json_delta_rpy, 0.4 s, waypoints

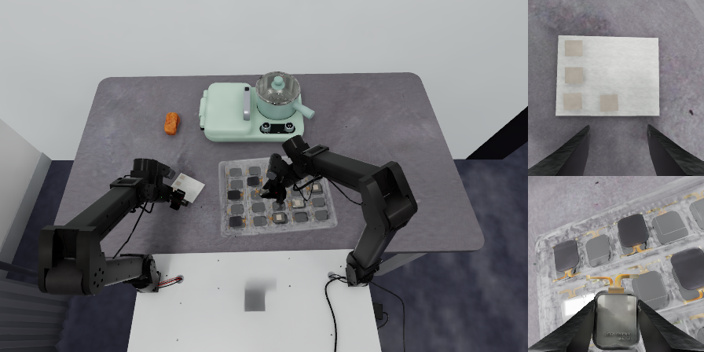R 254 -39 76, -11 67 -74, 94 -16 -29, 34. L 260 253 48, 35 -24 -90, -46 -88 5, 45. Camera -145 -11 916, 48 -3 -88, -3 -100 2

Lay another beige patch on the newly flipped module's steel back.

{"right": {"position": {"x": -8.1, "y": -3.8, "z": -16.0}, "rotation": {"roll": -9.0, "pitch": -7.7, "yaw": 9.7}, "grip": 0.31}, "left": {"position": {"x": 0.2, "y": 8.0, "z": -4.0}, "rotation": {"roll": 3.6, "pitch": -1.0, "yaw": -1.0}, "grip": 0.52}}
